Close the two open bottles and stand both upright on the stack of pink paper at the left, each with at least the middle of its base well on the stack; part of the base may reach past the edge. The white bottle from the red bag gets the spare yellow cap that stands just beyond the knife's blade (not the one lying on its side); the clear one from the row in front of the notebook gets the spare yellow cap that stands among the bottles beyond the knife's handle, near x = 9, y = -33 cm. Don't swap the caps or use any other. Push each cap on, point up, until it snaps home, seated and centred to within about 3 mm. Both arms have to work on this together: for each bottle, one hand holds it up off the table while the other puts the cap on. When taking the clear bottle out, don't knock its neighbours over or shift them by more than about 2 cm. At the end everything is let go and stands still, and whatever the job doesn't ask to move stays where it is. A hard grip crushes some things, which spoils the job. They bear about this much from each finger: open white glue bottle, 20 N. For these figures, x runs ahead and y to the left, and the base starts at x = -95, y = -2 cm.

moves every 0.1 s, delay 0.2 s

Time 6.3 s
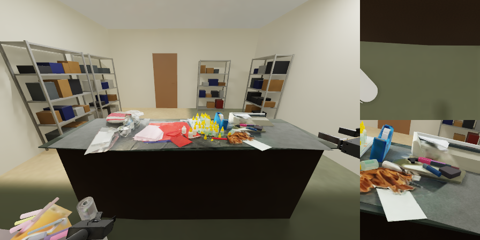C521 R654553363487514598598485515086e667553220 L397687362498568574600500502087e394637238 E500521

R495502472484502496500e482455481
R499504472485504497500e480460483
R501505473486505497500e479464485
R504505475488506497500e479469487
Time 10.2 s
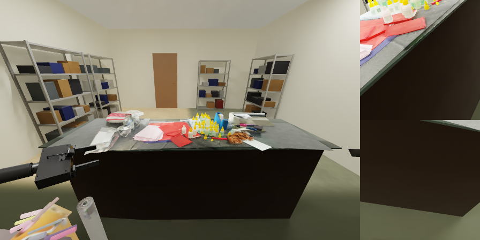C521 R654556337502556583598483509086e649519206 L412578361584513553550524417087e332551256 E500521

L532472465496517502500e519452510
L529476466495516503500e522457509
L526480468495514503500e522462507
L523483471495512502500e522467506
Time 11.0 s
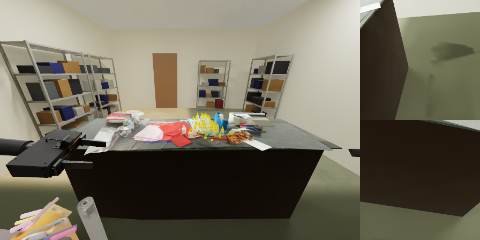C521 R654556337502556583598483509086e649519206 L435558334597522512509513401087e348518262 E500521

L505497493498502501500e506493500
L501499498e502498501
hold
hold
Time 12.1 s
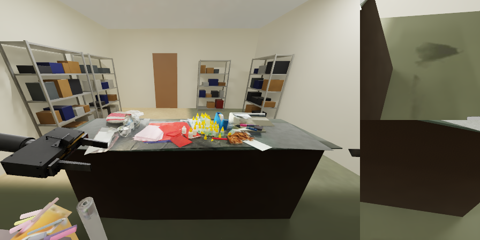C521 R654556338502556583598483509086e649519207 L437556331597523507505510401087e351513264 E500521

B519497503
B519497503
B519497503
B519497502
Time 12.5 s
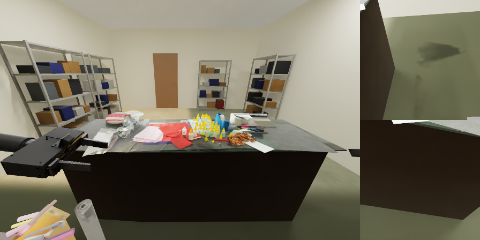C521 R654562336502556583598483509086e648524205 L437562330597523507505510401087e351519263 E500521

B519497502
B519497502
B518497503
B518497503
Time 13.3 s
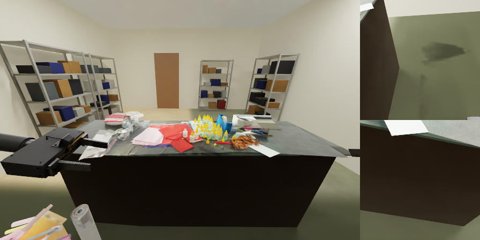C521 R657556333503556583598483509086e651519202 L441556328597523507504510401087e354513261 E500521

B519497503
B519497503
B519497502
B519497502
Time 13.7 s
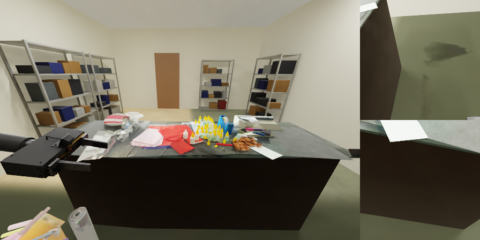C521 R652559338501556583598483510086e649522206 L436559329597523508506510401087e350516260 E500521

B519496502
B519496503
B519496503
B519497503
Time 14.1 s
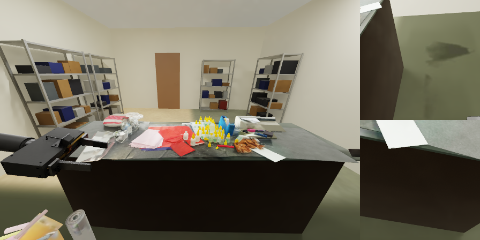C521 R654559337501556583598483510086e651522206 L438560329597523508506510401087e352517260 E500521

B519497502
B519497502
B518497503
B518497503
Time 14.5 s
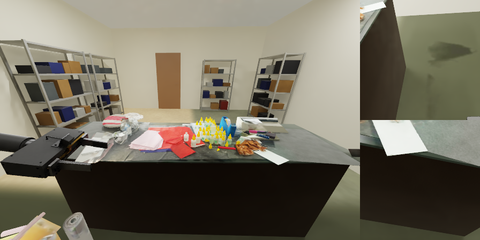C521 R651557337502556583598483509086e647520206 L435558330597523508505510401087e349515262 E500521

B518497502
B519497502
B519497502
B519497502
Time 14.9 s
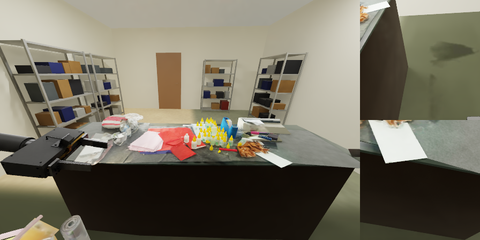C520 R652557339503556583598483508086e647520208 L436557334597523507504510401087e349514267 E500521

B519497503
B519497503
B519497503
B519497502
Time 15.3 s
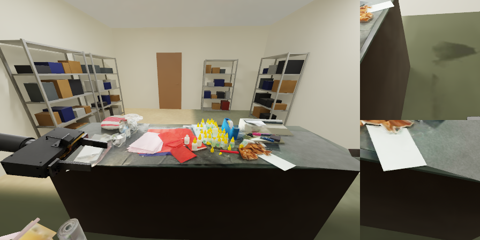C521 R653559340501556583598483510086e650522208 L436559330597523508506510401087e351516262 E500521

B519497502
B519497502
B519497503
B519497503
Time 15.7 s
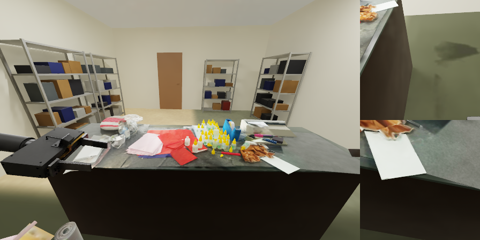C521 R656560337502556583598483509086e652523205 L440561329597523508505510401087e354518262 E500521

B518496503
B518496502
B518496502
B519497502
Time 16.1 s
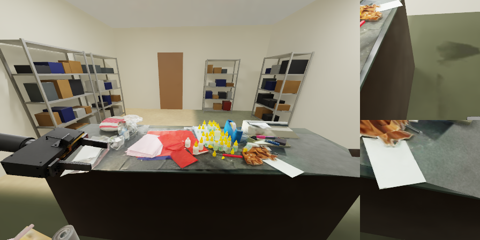C521 R654556337501556583598483510086e650518205 L437556328597523508506510401087e352513260 E500521

B519497503
B519497503
B519497502
B519497502
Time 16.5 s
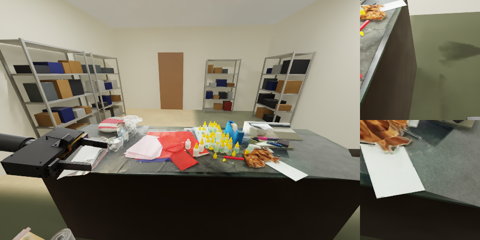C521 R655560339502556583598483510086e651523207 L439560331597523508506510401087e353517263 E500521

B519497503
B519497503
B519497503
B519497502
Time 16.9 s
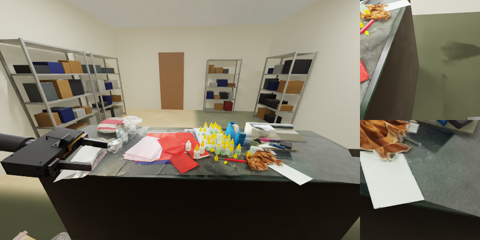C521 R656557339501556583598483510086e652520207 L439558329597523508506510401087e354515261 E500521

B519497502
B519497502
B519497503
B518497503
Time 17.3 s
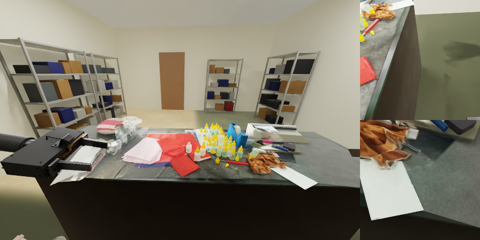C521 R650559337502556583598483510086e646522206 L434559329597523508506510401087e348516261 E500521

B518497502
B518497502
B519496502
B519496503
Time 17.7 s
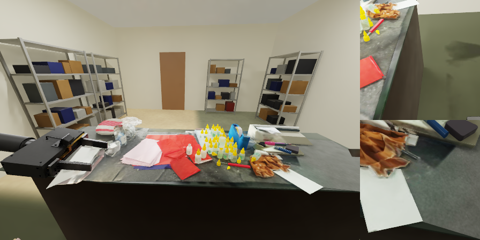C521 R654557338502556583598483510086e650520207 L437558330597523508506510401087e351515262 E500521

B519496503
B519497503
B519497502
B519497502
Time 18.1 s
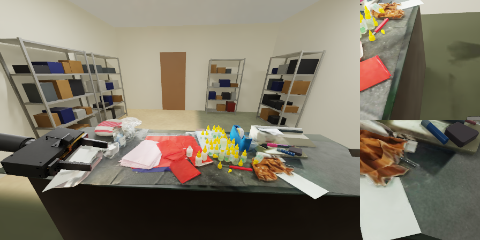C520 R653561338502556583598483510086e649524206 L437562330597523508505510401087e351519262 E500521

B519497502
B519497503
B519497503
B519497503
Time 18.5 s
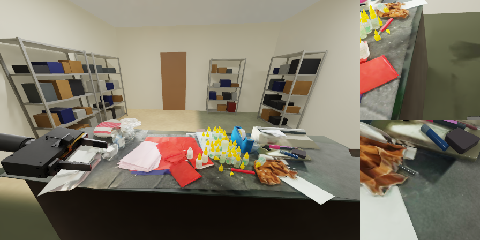C521 R655561339502556583598483509086e651524207 L439561331597523508505510401087e353518263 E500521

B519497503
B519497502
B519497502
B518497502
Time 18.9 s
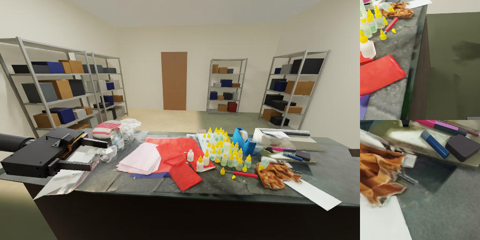C521 R654562339501556583598483510086e650525207 L437563330597523508506510401087e352520262 E500521

B518497502
B518496503
B519496503
B519496502
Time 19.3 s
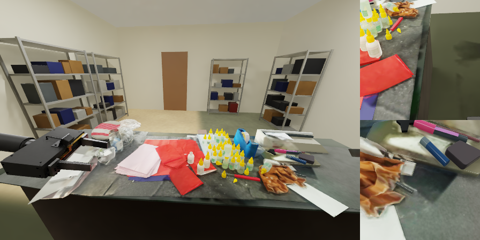C521 R649557339502556583598483510086e645520208 L433557331597523508505510401087e347514264 E500521

B519497503
B519497503
B519497502
B519497502
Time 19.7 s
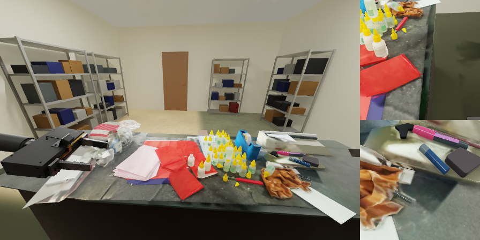C521 R653561338501556583598483510086e649524206 L437562329597523508506510401087e351519261 E500521

B519497503
B519497502
B518497502
B518497503
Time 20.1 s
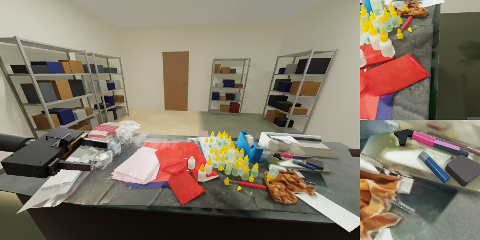C521 R659560339502556583598483510086e654523208 L442561332597523508505510401087e356518264 E500521

B518497503
B519497503
B519497503
B519497502
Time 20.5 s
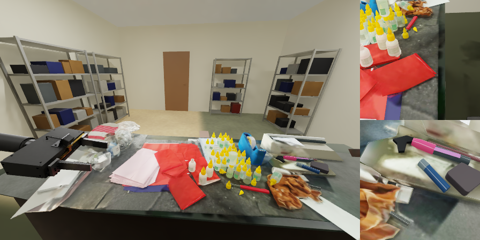C521 R654564339502556583598483510086e650527208 L437565331597523508506510401087e352522264 E500521

B519496502
B519496502
B519496502
B519497502
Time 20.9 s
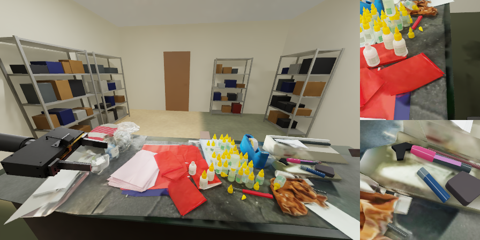C521 R655561340502556583598483509086e650524209 L438561333597523507505510401087e352518265 E500521

B519497503
B519497503
B518497503
B518497502
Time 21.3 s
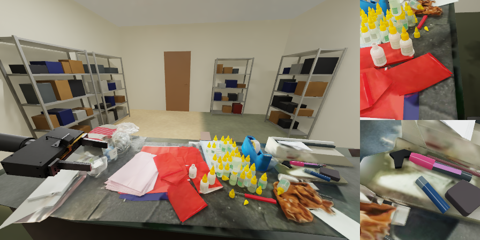C521 R652560338502556583598483509086e647523207 L435561331597523508505510401087e349518263 E500521

B518497502
B519497502
B519497503
B519497503
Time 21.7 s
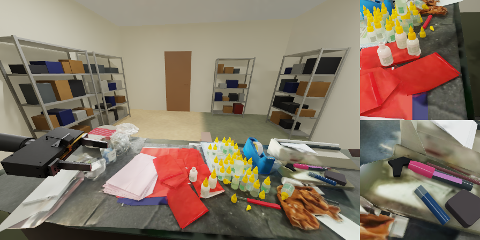C521 R654560338502556583598483510086e650523207 L437560330597523508506510401087e352517262 E500521

B519497503
B519497502
B519497502
B519496502
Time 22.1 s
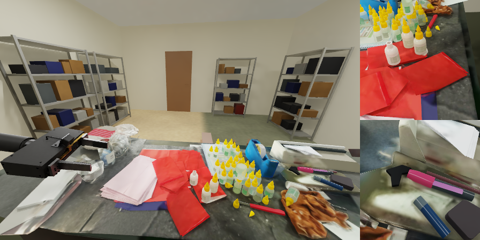C521 R655561338502556583598483509086e650523207 L438561331597523508505510401087e352518263 E500521

B519496502
B519496503
B518497503
B518497503
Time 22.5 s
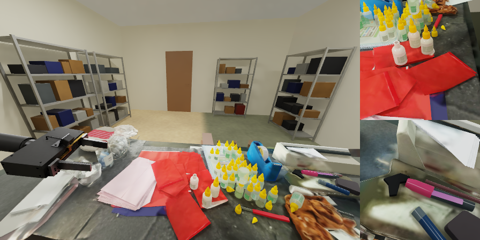C521 R654560339501556583598483511086e651523207 L438561328597523509507510401087e353518260 E500521

B518497503
B519497502
B519497502
B519497502
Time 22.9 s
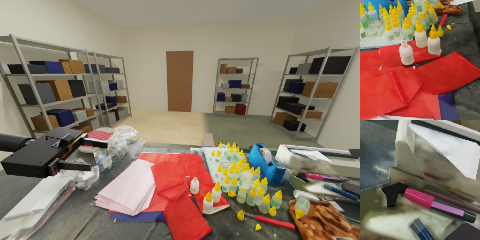C521 R656561335502556583598483509086e651523203 L439561328597523507505510401087e353518261 E500521

B519497502
B519497503
B519497503
B519497503
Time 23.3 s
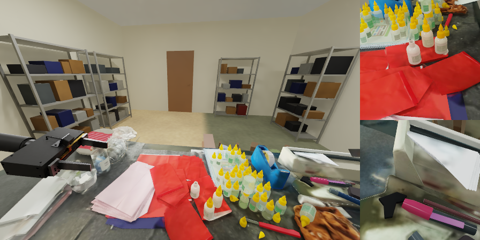C521 R655558337502556583598483509086e650521205 L438559329597523508505510401087e353516262 E500521

B514498502
B509498501
hold
hold
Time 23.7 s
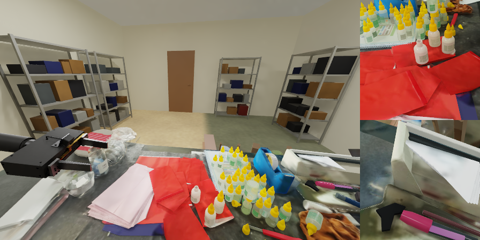C521 R655558338502556583598483509086e650521205 L438558330597523508505510401087e352515262 E500521

hold
hold
E375621
E375621
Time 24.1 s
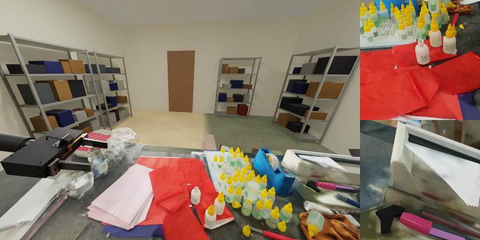C521 R655558337502556583598483509086e650521205 L438558329597523508505510401087e352515262 E494527

E421575
E480518
hold
hold
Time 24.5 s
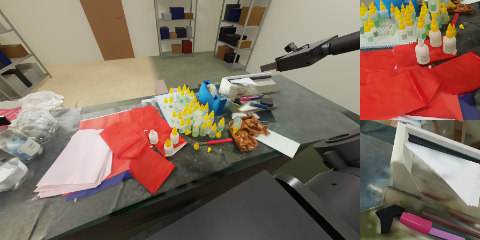C545 R594550392466556575584483551086e647512271 L402550291584523549548510413087e355507193 E475545

R491503491498501500500 L506503504500501501495
R482506483496503500500 L511507508499502502495
R475509475494504499493 L515510511498502503500
R469511468492504498493 L519513513497502503500
R467512466492504498492 L523515515497503503491
